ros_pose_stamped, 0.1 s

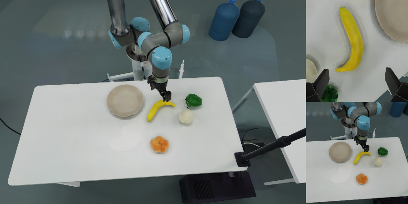R 448 220 140, -1 0 -100, -58 -81 1, 88. Camera 934 291 957, -47 -10 -88, -23 97 2
pose: {position: {x: 0.4481, y: 0.2197, z: 0.1399}, orientation: {x: 0.952, y: -0.306, z: -0.002, w: 0.002}}
gripper: {position: 0.0884}

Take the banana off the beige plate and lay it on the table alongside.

finished: true
